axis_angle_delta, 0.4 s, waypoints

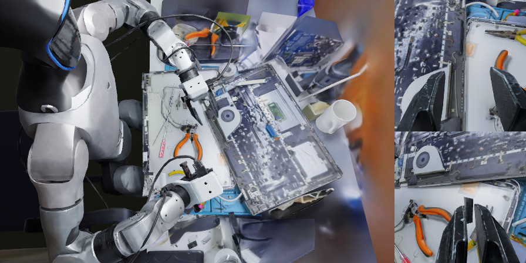R 252 -143 97, 58 53 -62, 41 -84 -34, 7. L 263 0 100, 39 -78 -49, -92 -37 -14, 39. Camera 222 -244 712, 2 32 -95, 100 -5 0

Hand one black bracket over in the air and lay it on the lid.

right position: 2.9 4.6 -0.4; rotation: 0.07 0.74 0.67 18.1; gripper: 0.0
left position: 1.4 -2.1 0.0; rotation: -0.48 -0.43 0.77 7.3; gripper: 3.8
